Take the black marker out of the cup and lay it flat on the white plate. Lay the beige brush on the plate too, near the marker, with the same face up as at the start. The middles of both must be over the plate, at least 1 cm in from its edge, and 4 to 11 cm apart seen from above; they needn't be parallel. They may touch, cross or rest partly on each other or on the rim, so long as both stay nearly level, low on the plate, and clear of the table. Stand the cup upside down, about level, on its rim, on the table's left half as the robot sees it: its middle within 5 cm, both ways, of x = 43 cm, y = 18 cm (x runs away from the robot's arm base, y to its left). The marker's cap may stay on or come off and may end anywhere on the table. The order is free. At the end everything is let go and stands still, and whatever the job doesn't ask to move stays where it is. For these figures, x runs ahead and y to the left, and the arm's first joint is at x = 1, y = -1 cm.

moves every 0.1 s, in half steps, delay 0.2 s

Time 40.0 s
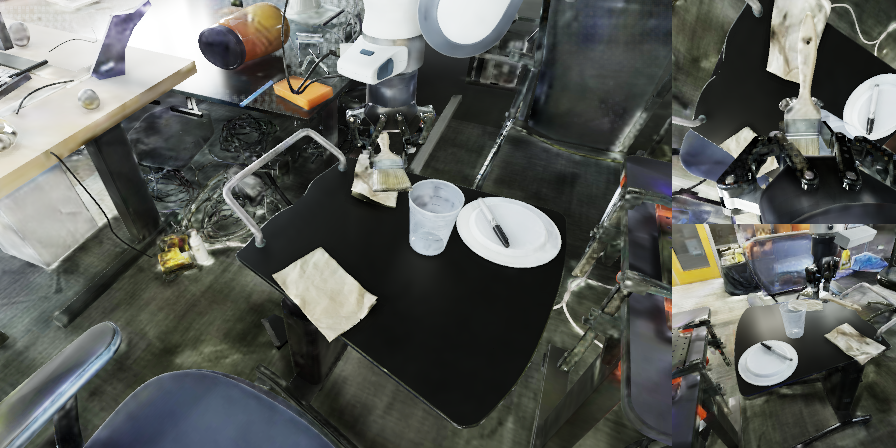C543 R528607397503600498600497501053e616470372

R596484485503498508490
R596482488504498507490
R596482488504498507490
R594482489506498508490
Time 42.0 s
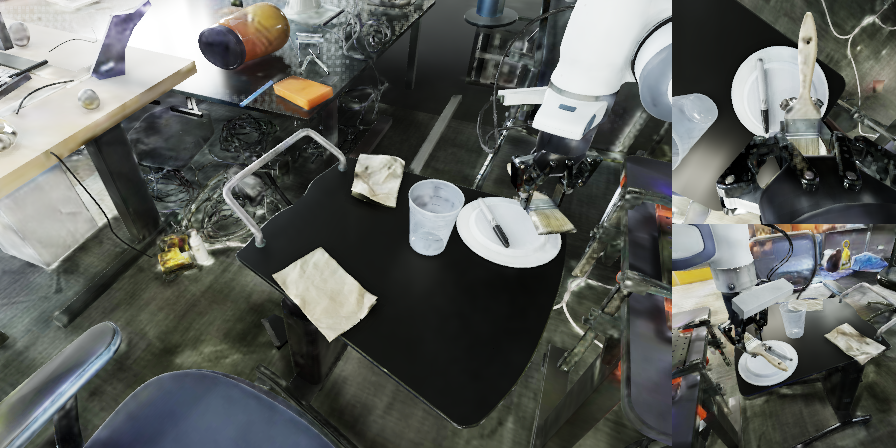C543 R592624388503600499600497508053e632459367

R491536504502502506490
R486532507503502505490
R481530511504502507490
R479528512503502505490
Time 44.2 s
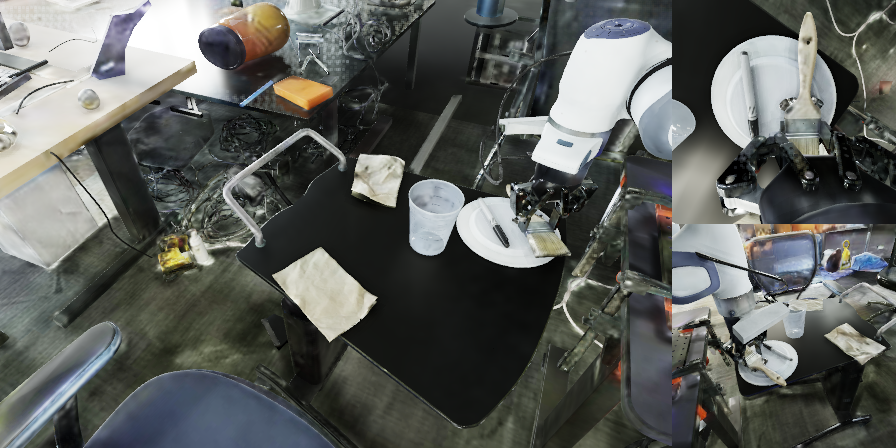C543 R593636387501600499600499507053e619468372

R498502504
R498502504
R498502504
R498502504
R498502501
R498502501
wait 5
R498502501500500500521
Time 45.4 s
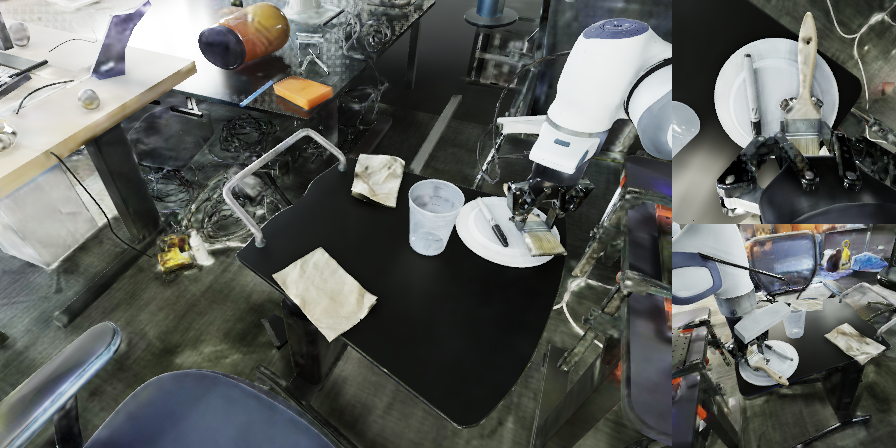C543 R592636388500600500600500507053e618468372

R498502501500500500521
R500502500500500500521
R500502500500500500515
R500472500500500500505
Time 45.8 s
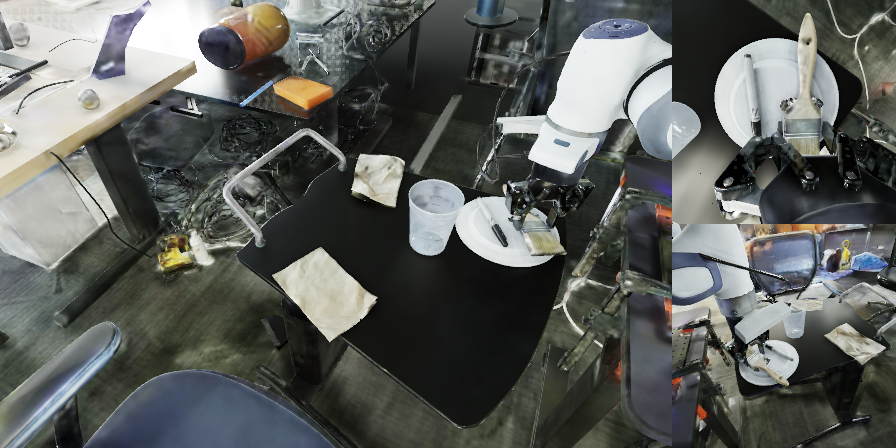C543 R592636388500600500600500507068e618469372

R499442498
R493414497508504497500
R493392497513508494500
R489382488520512491500
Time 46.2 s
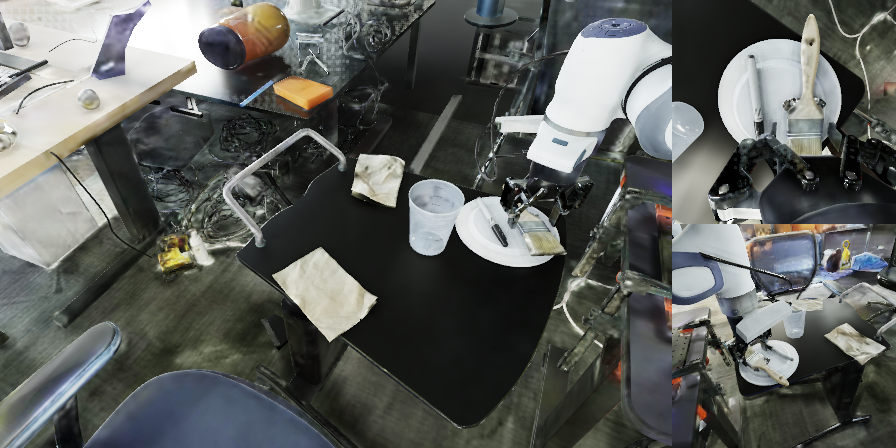C543 R590634389499600500600501506073e620466370

R487380480527514489500
R483382475530518487500
R483386475531520489500
R481392479533522488500
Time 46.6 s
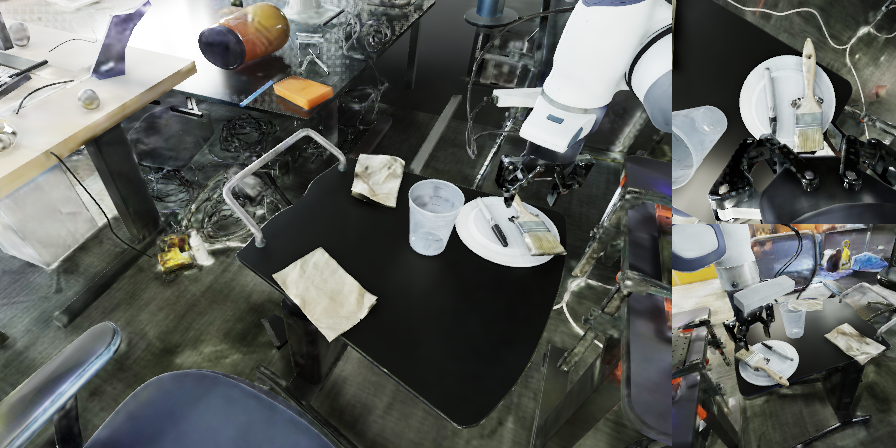C543 R585620388504599512600496500073e629458359

R479394487535522488500
R463408489537524487500
R449422486540524485500
R436446480542524484500
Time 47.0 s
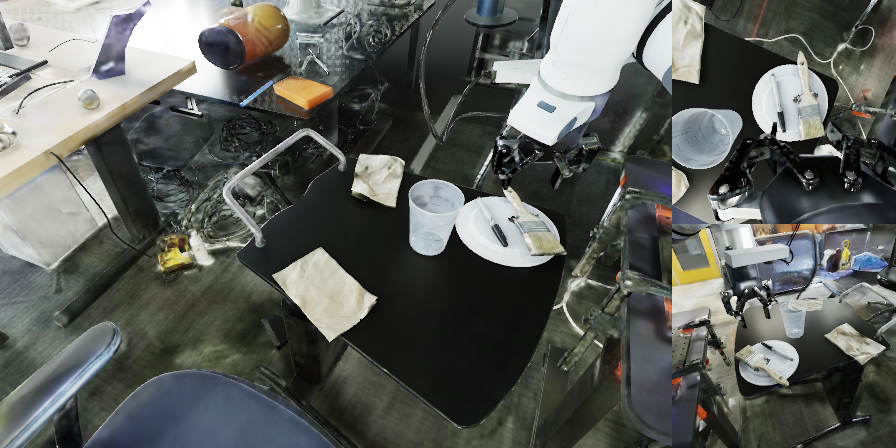C543 R580607385511596527599492488073e636453349

R428466479542526484500
R422484478542526484500
R419498480541526482500
R416504479541526482500
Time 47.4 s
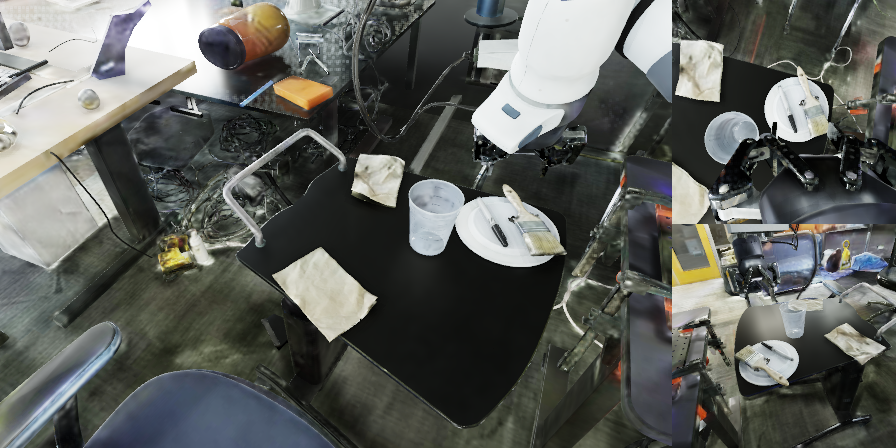C543 R569599382521587544596490474073e632454344

R413506479540526480500
R412506477540526480500
R412506473540528480500
R415516471540528480515
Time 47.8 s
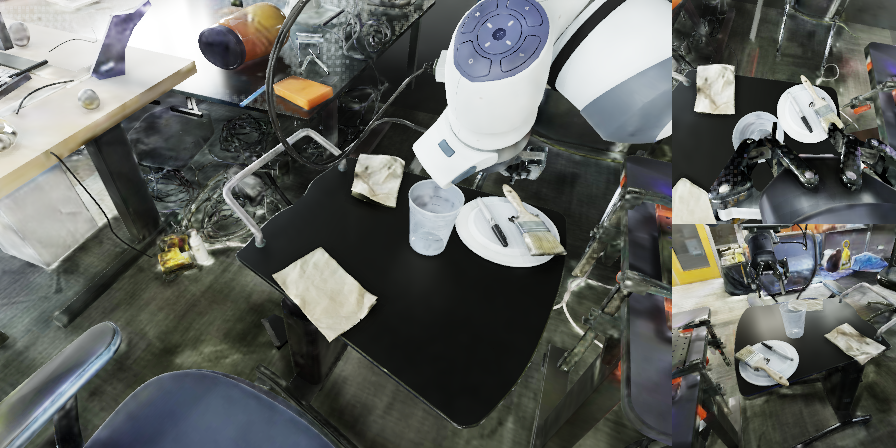C543 R556599379532575558592491461073e616462341

R419528466537530480515
R432550464531528481513e376636478
R443566466527528482500e386644478
R454578468523526484500
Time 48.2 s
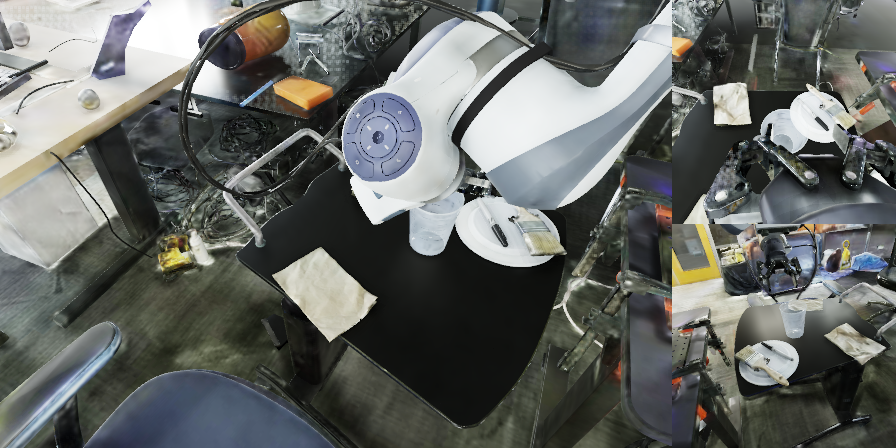C543 R543601377542559569586496450089e599476337

R460580469520526484500
R475556471513522487500
R482550473511520488500
R487542477509520489500
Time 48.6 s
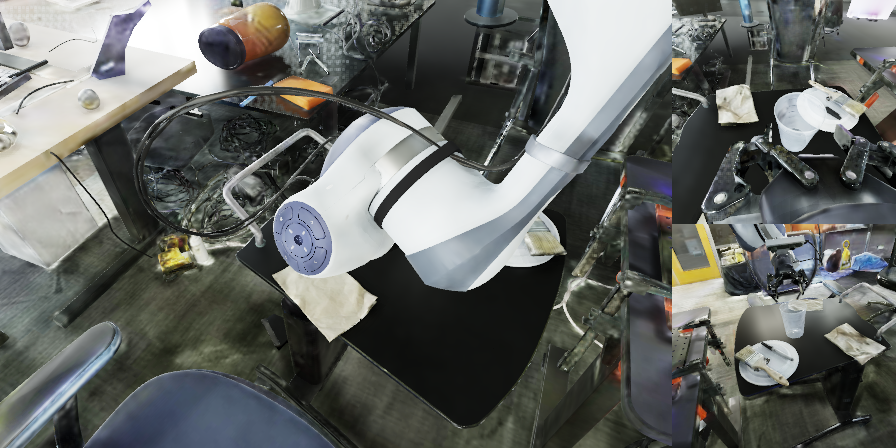C543 R536613375550548572582500443088e586494333

R490538478509518489500
R495526479506516491500
R507524481502514492500
R514518485500514493500
